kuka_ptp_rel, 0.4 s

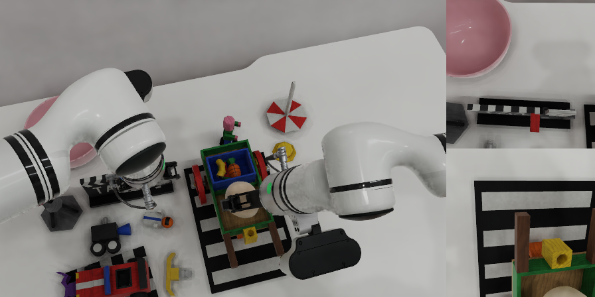R joints 58 97 -148 -92 42 63 -93, 363 -33 108, 35 21 -91, -6 98 20, 49. L joints -72 -90 148 75 -66 -68 -72, 414 106 145, 26 1 -96, 1 -100 0, 11. Camera 111 68 804, 45 -11 -89, -25 -97 0

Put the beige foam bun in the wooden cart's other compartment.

R: PTP_REL {A1 -0.87, A2 1.17, A3 -0.95, A4 1.82, A5 -1.20, A6 -1.47, A7 -0.25}
R: GRIP(5.9)
L: GRIP(11.3)
